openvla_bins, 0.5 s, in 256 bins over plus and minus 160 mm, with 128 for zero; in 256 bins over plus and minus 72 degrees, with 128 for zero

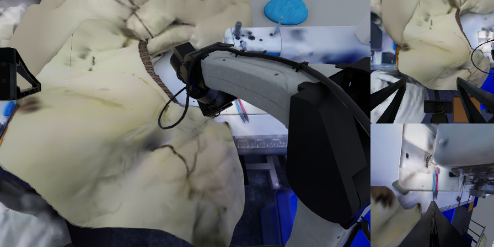R 120 -60 569, 49 9 86, 79 -45 -40, 0. L -289 -58 306, -2 3 100, 100 -4 2, 98. Camera 546, 0 -50 -87

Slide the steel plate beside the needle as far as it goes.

109 98 173 122 129 124 0 128 128 128 128 128 128 255
